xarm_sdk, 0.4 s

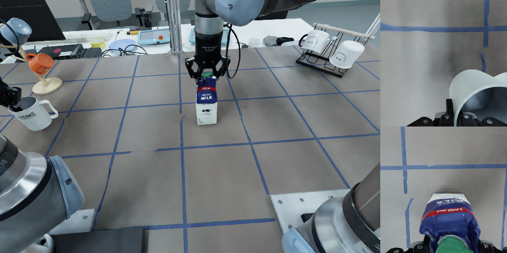R 461 -102 161, 0 0 -100, 0 -100 0, 46. L 438 553 122, 0 0 -100, 1 -100 0, 5. Camera -48 -23 527, 66 -2 -75, -7 -100 -3
right.set_servo_cartesian([461.1, -102.3, 161.1, 179.9, 0.0, 0.0])
right.set_gripper_position(441)
left.set_servo_cartesian([437.9, 553.2, 122.3, 179.8, 0.0, 0.3])
left.set_gripper_position(45)

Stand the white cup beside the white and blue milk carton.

right.set_servo_cartesian([461.0, -100.8, 158.0, 179.9, -0.1, 0.1])
right.set_gripper_position(140)
left.set_servo_cartesian([437.8, 553.2, 123.1, 179.8, 0.0, 0.3])
left.set_gripper_position(1)
